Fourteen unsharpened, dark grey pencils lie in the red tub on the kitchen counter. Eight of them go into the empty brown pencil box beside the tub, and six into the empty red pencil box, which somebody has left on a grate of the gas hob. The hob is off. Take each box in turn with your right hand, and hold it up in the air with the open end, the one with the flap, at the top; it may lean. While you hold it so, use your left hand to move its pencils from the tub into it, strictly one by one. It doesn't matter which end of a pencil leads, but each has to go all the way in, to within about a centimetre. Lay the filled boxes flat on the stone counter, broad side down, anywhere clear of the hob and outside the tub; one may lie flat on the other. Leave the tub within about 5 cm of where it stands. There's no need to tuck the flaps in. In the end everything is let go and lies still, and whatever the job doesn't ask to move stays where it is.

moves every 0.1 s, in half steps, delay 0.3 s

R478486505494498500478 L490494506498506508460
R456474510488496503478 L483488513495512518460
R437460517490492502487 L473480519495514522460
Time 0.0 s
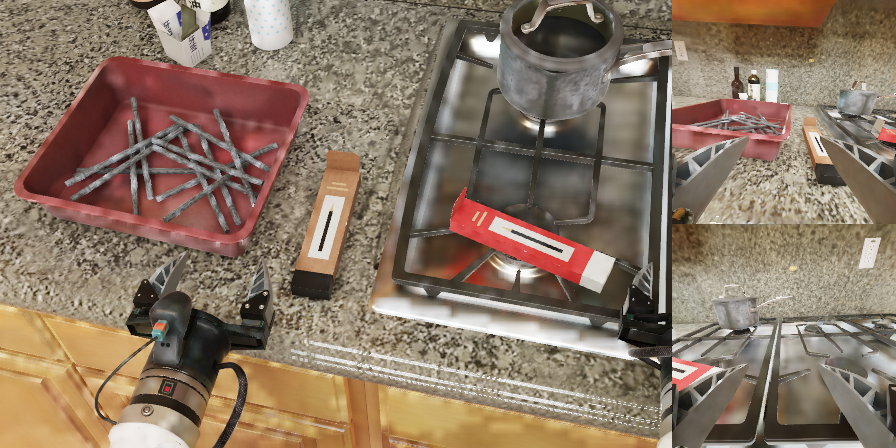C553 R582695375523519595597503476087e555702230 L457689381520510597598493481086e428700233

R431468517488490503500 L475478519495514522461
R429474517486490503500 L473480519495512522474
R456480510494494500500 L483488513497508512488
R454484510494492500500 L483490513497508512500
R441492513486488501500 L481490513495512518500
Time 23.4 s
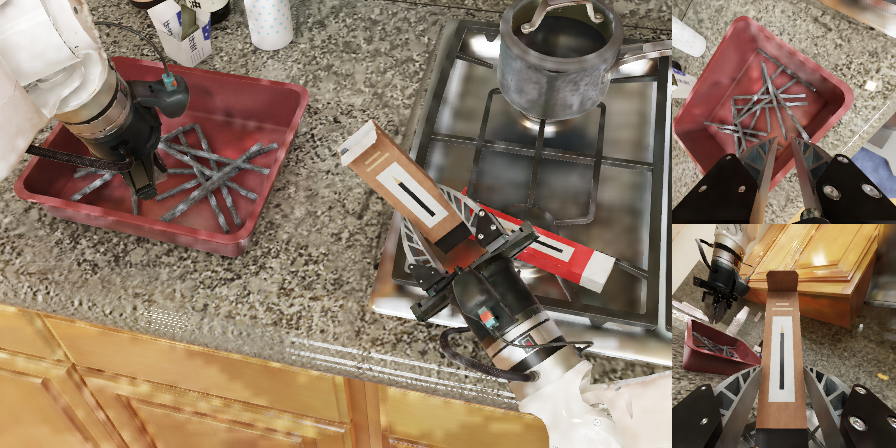C553 R511674388448474581578447533045e590628306 L435684406512596527542520411016e408612309

L492530510495488488500
L498526510496490490500
L500526508496492490500
L502520506498494492500
L500514504498496494500
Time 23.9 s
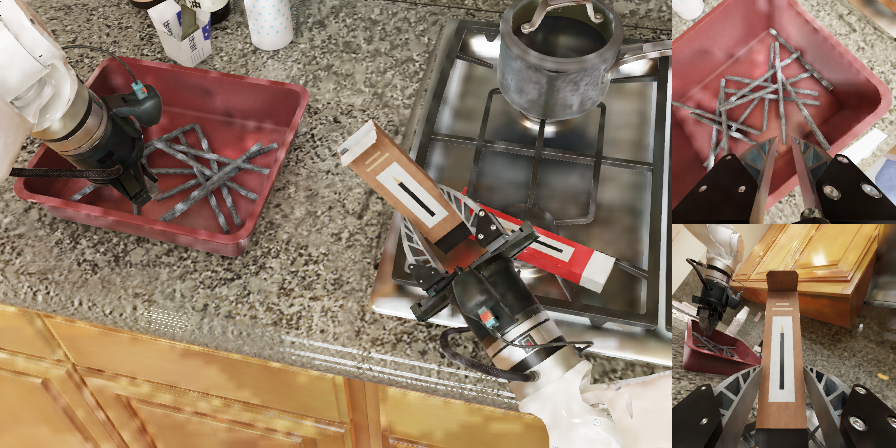C553 R511674388448474581578447533045e590628306 L431695409523595522557505418016e411621314

L502506504
L504508504
L506510504500498498500
L506514504
L506512504500498498500
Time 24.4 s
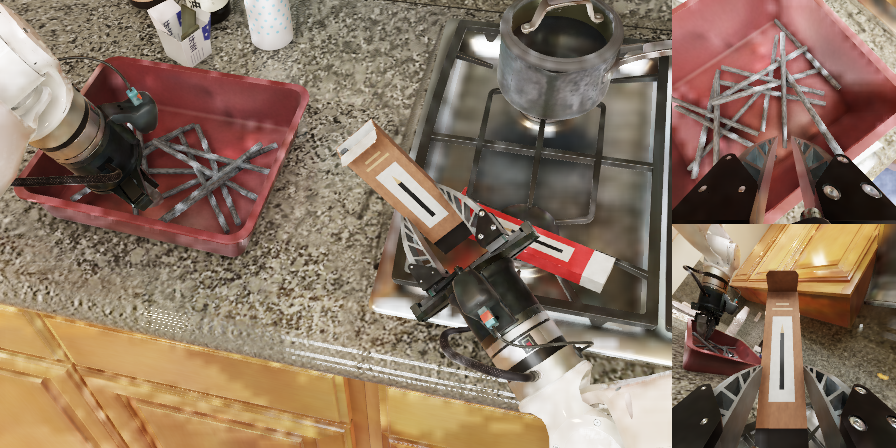C553 R511674388448474581578447533045e590628306 L430700410526594521560501420016e413625316

L504506504
L506500504
L506496504
L506498502
L506498502
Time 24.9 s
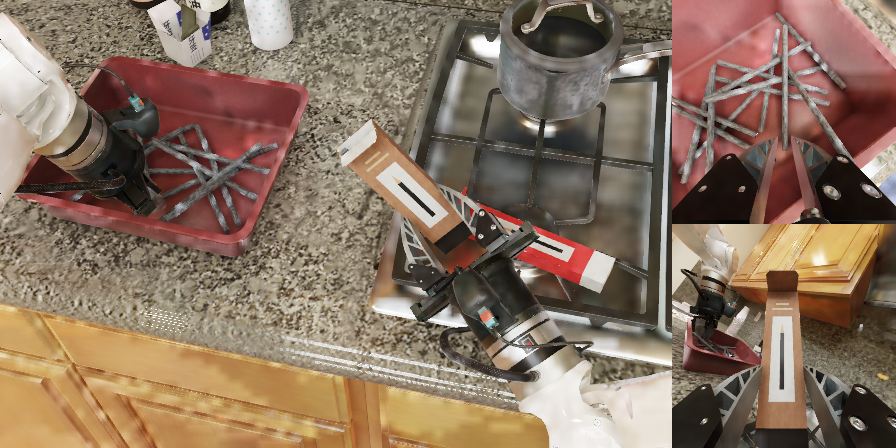C553 R511674388448474581578447533045e590628306 L430703410527594521562500421016e413626316

L506498502
L504498500
hold
hold
hold
hold
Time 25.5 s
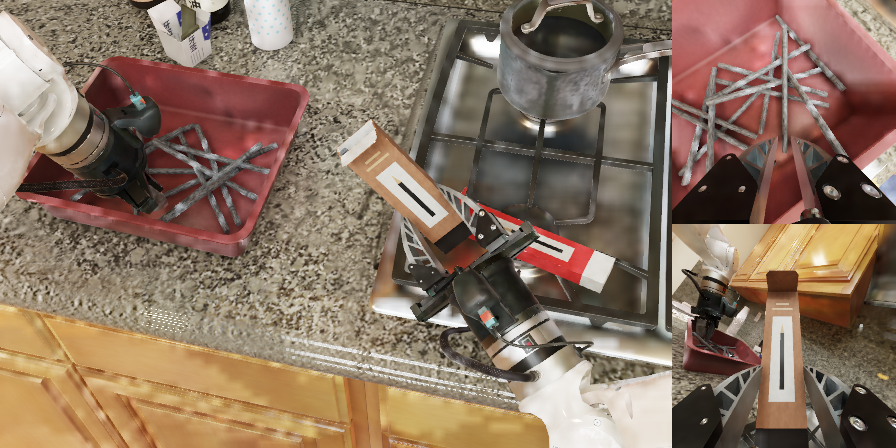C553 R511674388448474581578447533045e590628306 L431702411527594521561500421016e414626316

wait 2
L502512504502500492500
L506524508503500486500
L502538506502498490500
L506540508500498494500
L508530508
L506522506
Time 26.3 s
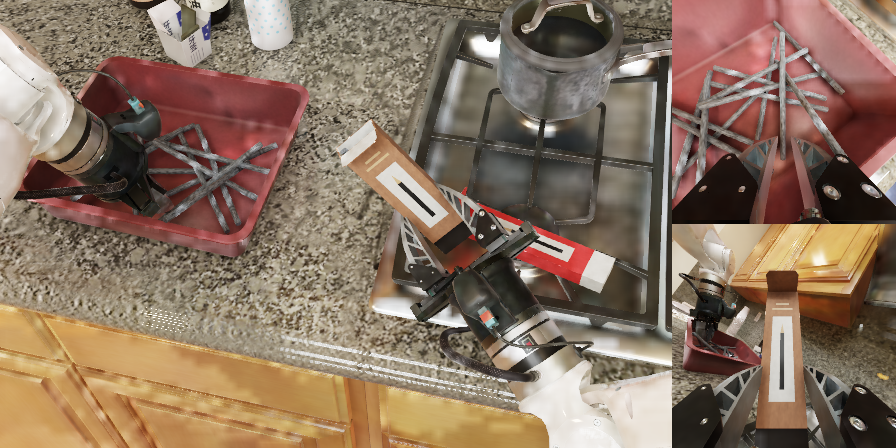C553 R511674388448474581578447533045e590628306 L432705411533592522561497421016e414629317

L500510504
L502506500
L502502500500500500492
L502502500500500500492
L502500500500500500489
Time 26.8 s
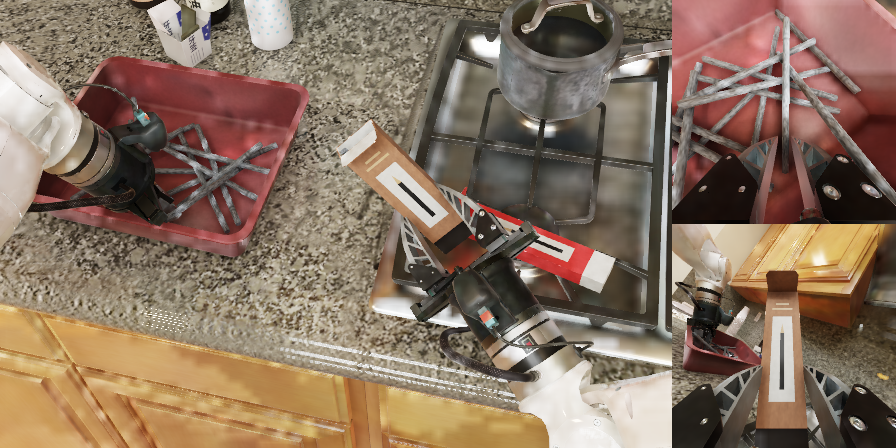C553 R511674388448474581578447533045e590628306 L433710413535591522562496421016e416633318

L500500500500500500492
L500500500500500500494
L500500500500500500495
L500500500500500500495
L500486500
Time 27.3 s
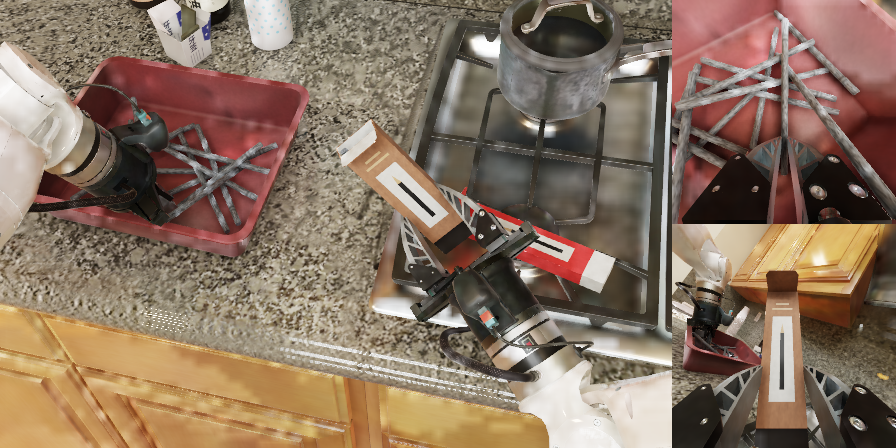C553 R511674388448474581578447533045e590628306 L434710413535591522561496421006e416633318

L500472498
L502450498502504504494
L504438496504508510494
L510428496511514517494
L510428494513520523494
L517430489515524525494
L517430489515524527494
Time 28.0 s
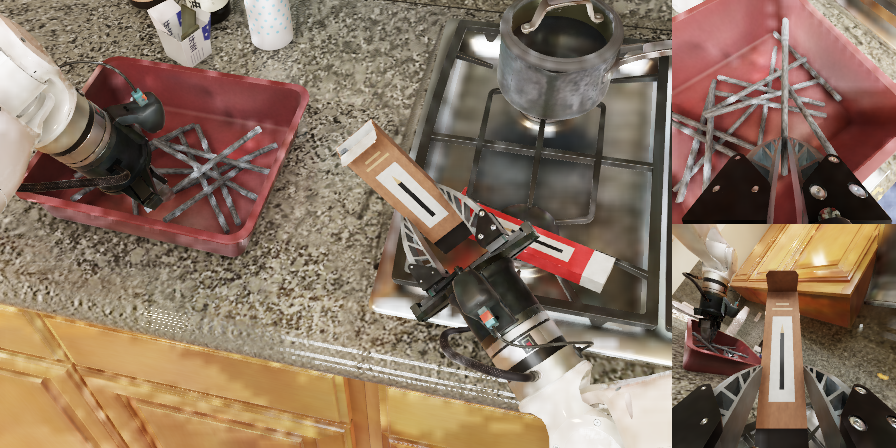C553 R511674388448474581578447533045e590628306 L434700413531592524559501419006e414626316

L515432487515524529494
L519432489515524529494
L519434487515524527494e487468479
L519432487515524527494e489472479
L527432485515524525494
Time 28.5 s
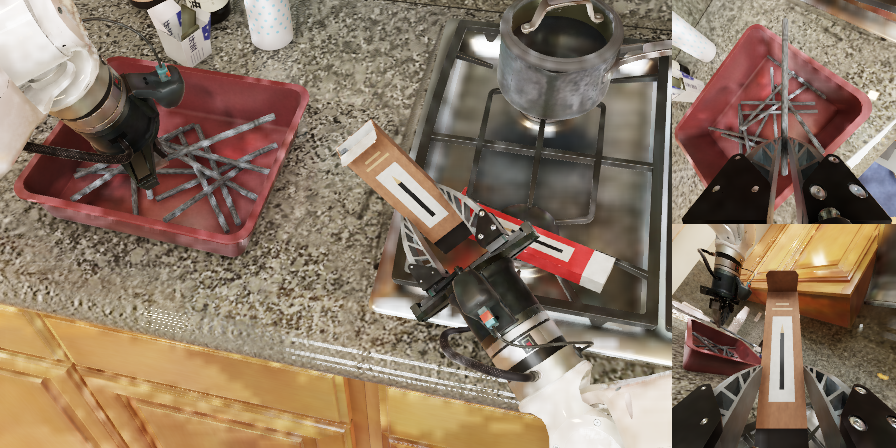C553 R511674388448474581578447533045e590628306 L436684411516594531542522412006e409614310

L529430485517524527494
L523436483515522529494
L523436483515522529494
L527436481515524527494
L529436481515524527494
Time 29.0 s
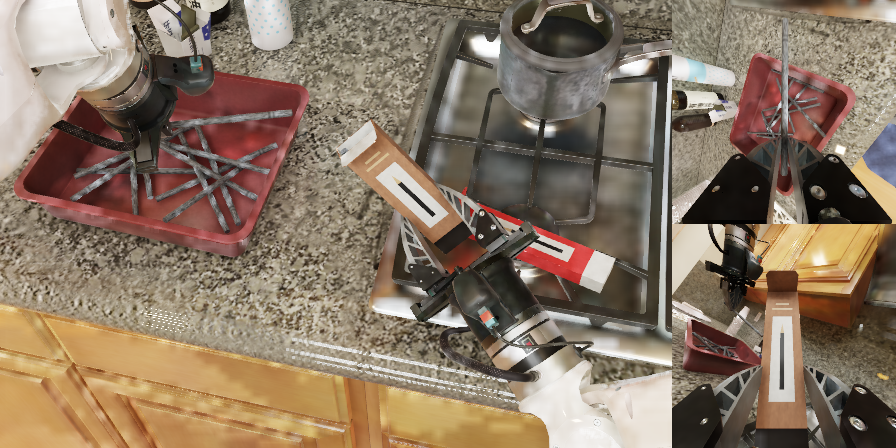C553 R510674388448474581578447533045e590628306 L441665408499590545513544411006e407605304

L529438481515524529494
L531438480515524529494
L533440478515522529494
L533440478515522529494
L535442478515524529494
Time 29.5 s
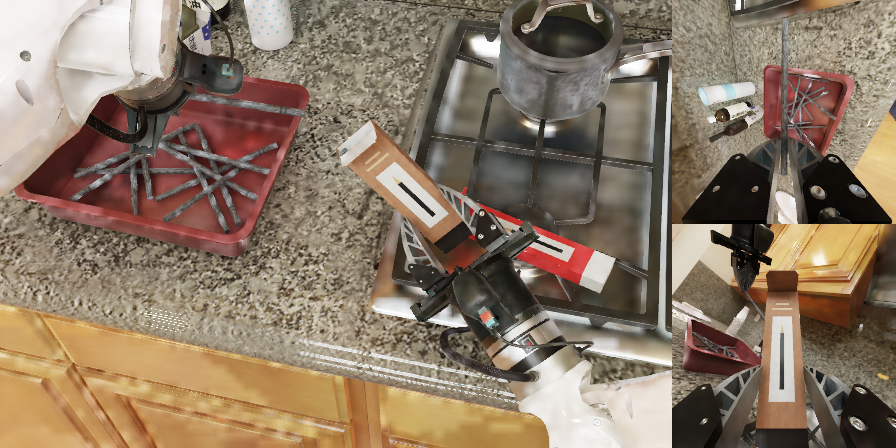C553 R510674388448474581578447533045e590628306 L447648404488580558484556419006e408596298

L533442478515524529494
L537444478515522529494
L539444478515522529494
L543448476515524529494
L543450474515522529494
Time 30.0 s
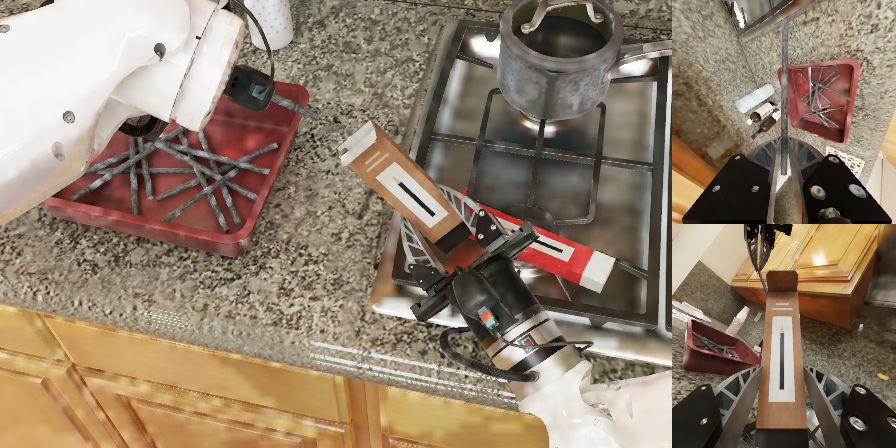C553 R510674388448474581578447533045e590628306 L455632399483567572454559434006e410588292

L539468478511518523494
L531484484509512518494
L523492489507508512494
L522494491504506510494
L516494495504506508494
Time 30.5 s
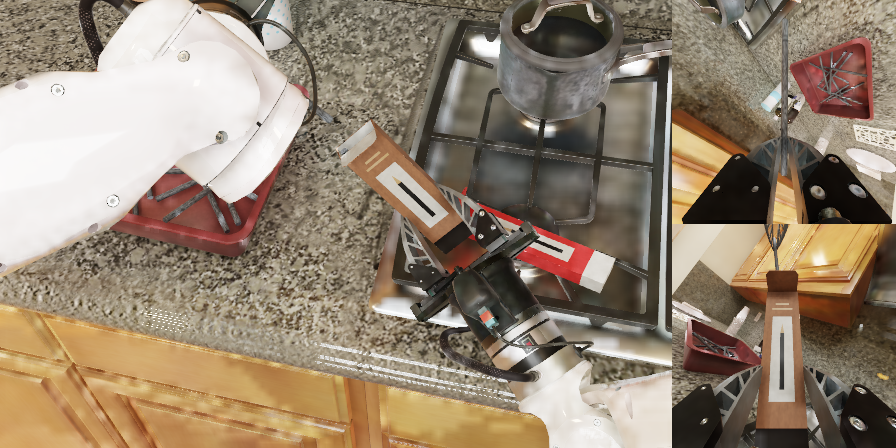C553 R510674388448474581578447533045e590628306 L465621394483553583431554451006e413582288

L510496498502504504494
L510500498502502504494
L512502495
L516504495502504504494
L514504495
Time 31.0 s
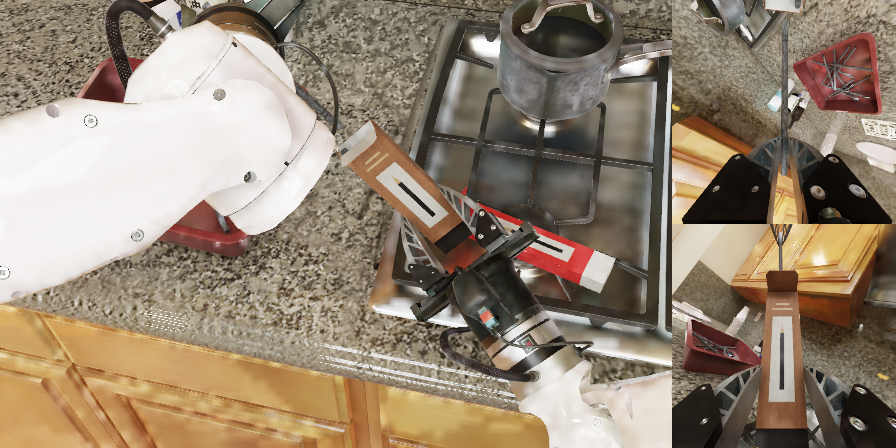C553 R510674388448474581578447533045e590628306 L469620393483549585426551456006e414581287

L508502498
L504500500
hold
hold
L504506502
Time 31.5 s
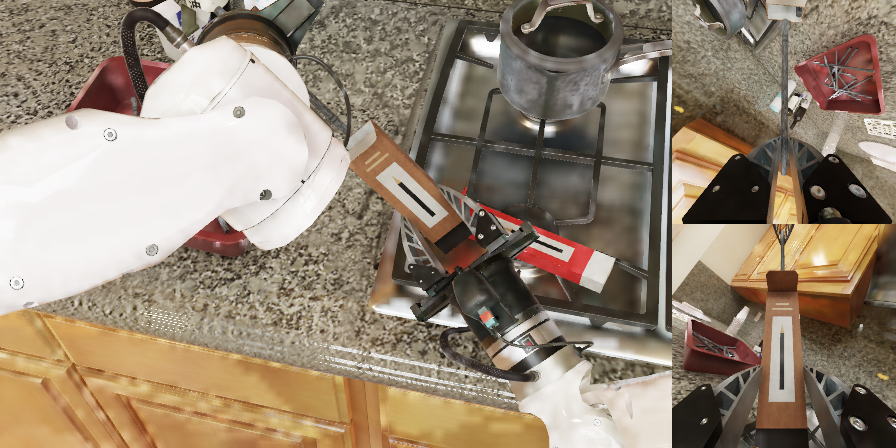C553 R510674388448474581578447533045e590628306 L471620392484548586425550458006e415580287

L508510502
L512518501
L516524501
L524536499
L532546496
L538556494
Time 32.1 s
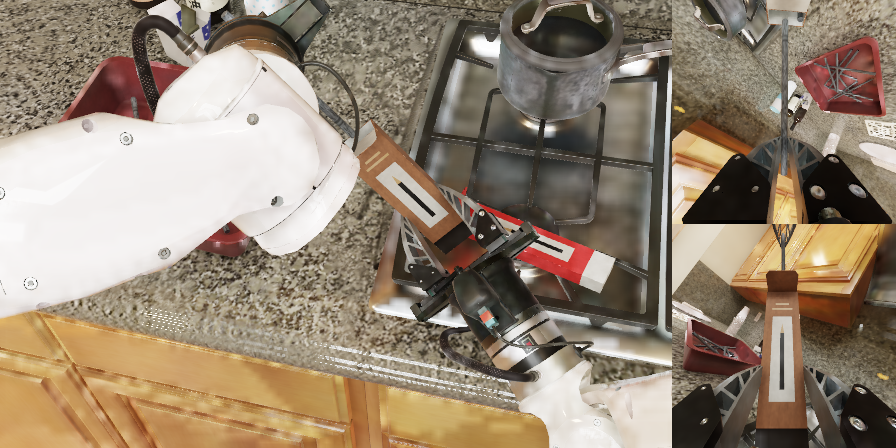C553 R510674388448474581578447533045e590628306 L473623392484548586425551458006e417580289

L542560494
L534548494
L530542497
L528538497
L526538497
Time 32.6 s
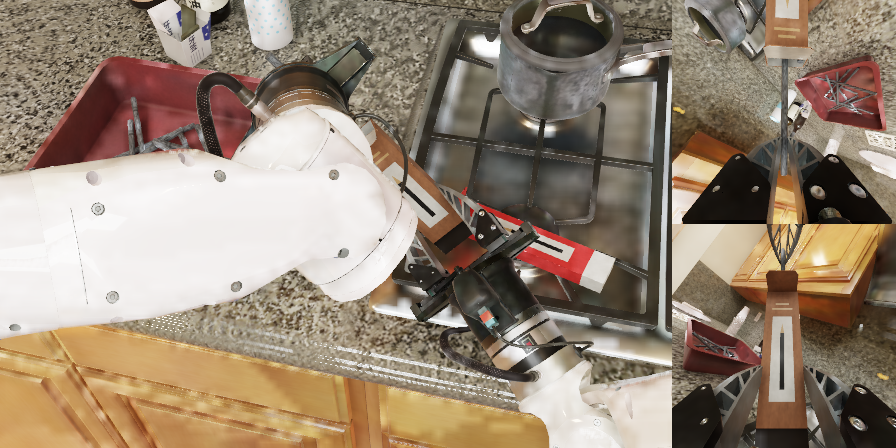C553 R510674388448474581578447533045e590628306 L481634391484548586425551458006e423581294

L522530497
L516520499
L514516499
L512514499
L510512500
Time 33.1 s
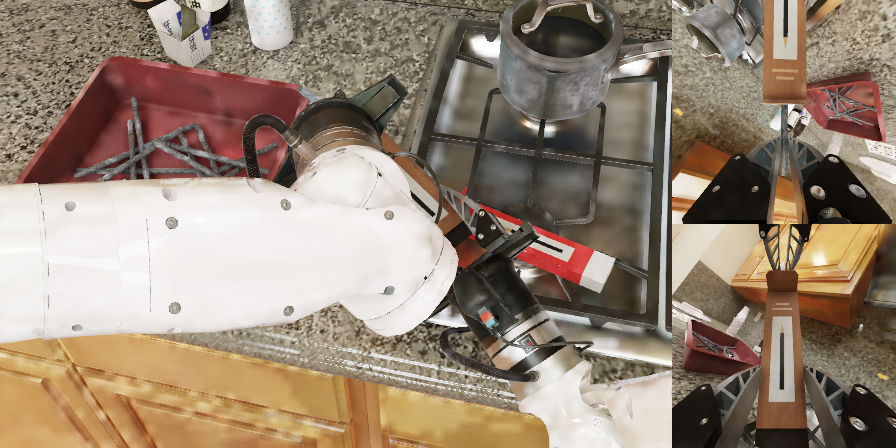C553 R510674388448474581578447533045e590628306 L487642391484548586425550458006e429582299

L510510500
L510510502
L510512502
L506508502
L504504500
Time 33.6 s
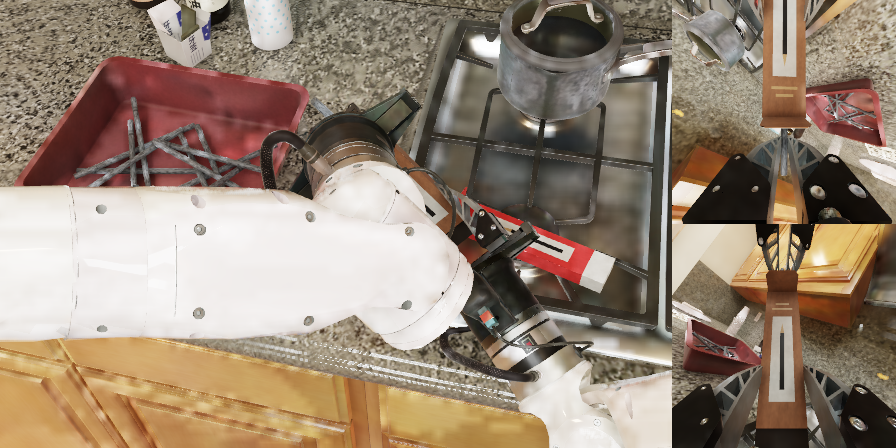C553 R510674388448474581578447533045e590628306 L490647390484548586424550458006e432583301

hold
hold
hold
L500500502500500500514
L500500502500500500511
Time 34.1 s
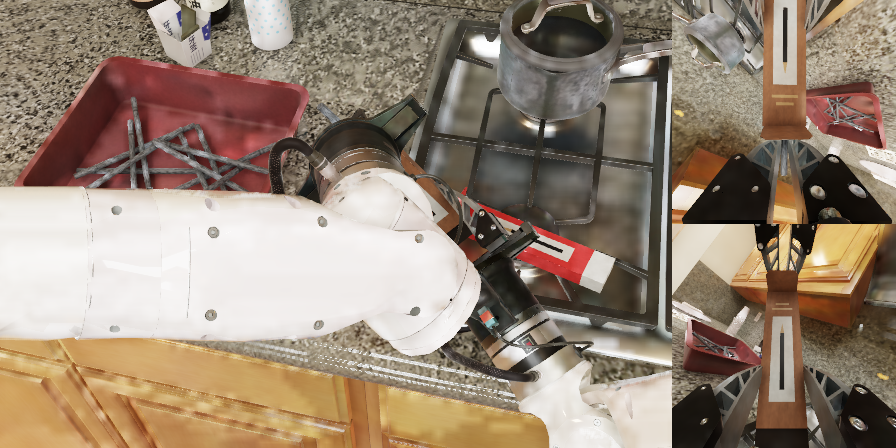C553 R510674388448474581578447533045e590628306 L491648390484548586424550458006e433583302

L500498500500500500508
hold
hold
hold
L488486491498496496500
L477472483498490492500
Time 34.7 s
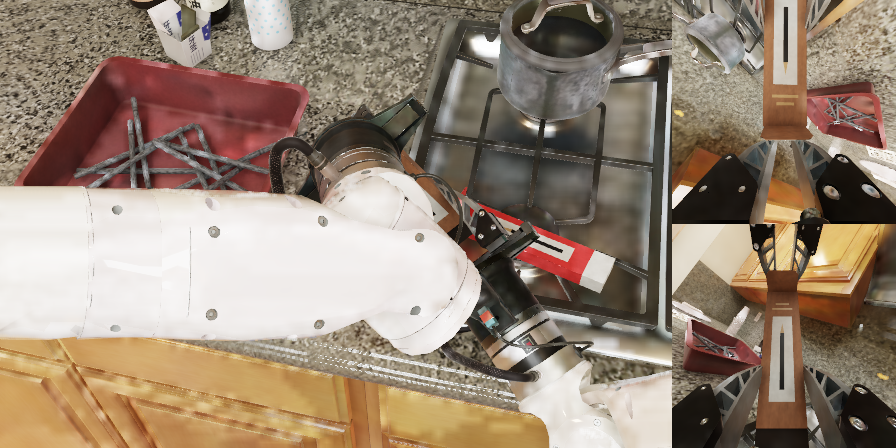C553 R510674388448474581578447533045e590628306 L491648390484548586425550458016e433583301

L463468480495482484500
L457474478491474478500
L449484482491470476500
L449490488491470474500
L446502493489470475500
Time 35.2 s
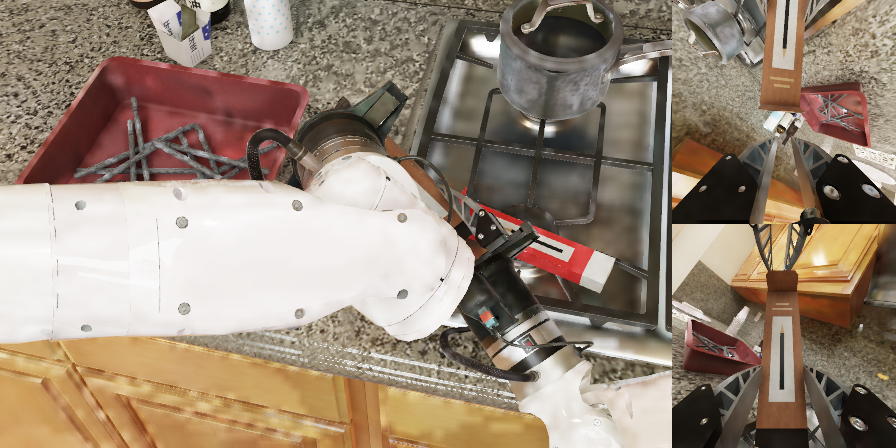C553 R510674388448474581578447533045e590628306 L485644387480553583433554449016e430582299

L446506497491470474500
L446514501491470474500
L448522503489470475500e502476468
L448524507491468474500e518462459
L441516513493466476500
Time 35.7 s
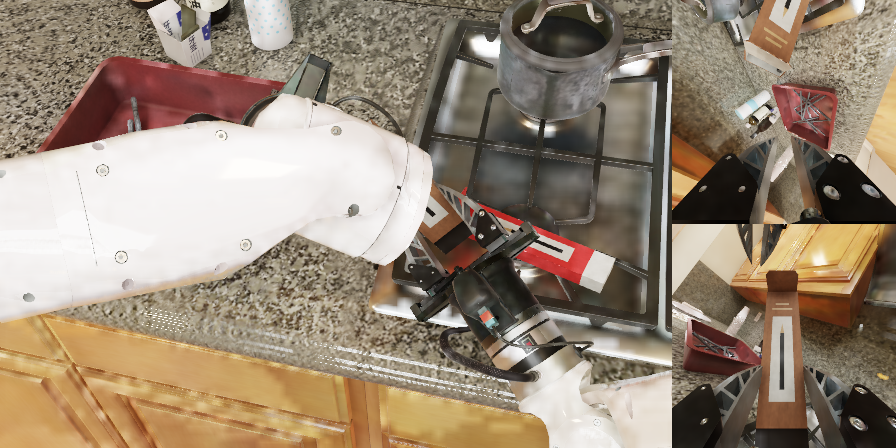C553 R510674388448474581578447533045e590628306 L473643384473565571461561430016e424582296

L441522515493466476500
L449528515491468476500e506494494
L451528516491468478500
L455530516491468476500
L457536516491468476500
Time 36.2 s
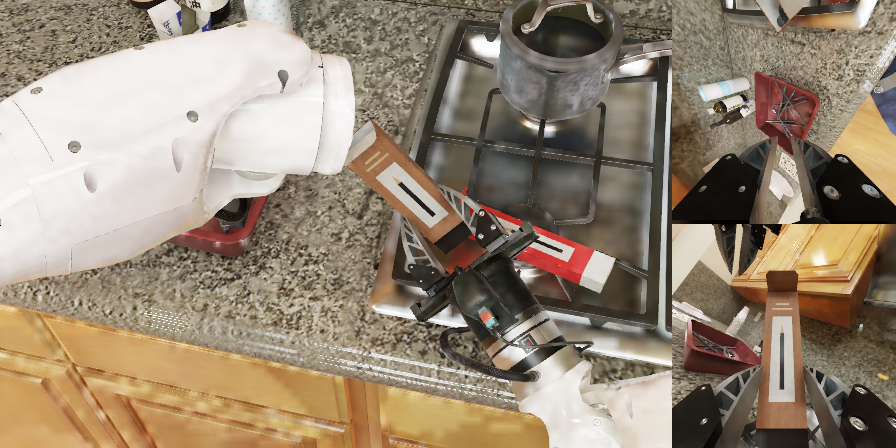C553 R510674388448474581578447533045e590628306 L462650385472577558493558419016e424579292

L457536516491468476500
L459538516491468476500
L459540518491468474500
L461542518491468476500
L463542518489468477500
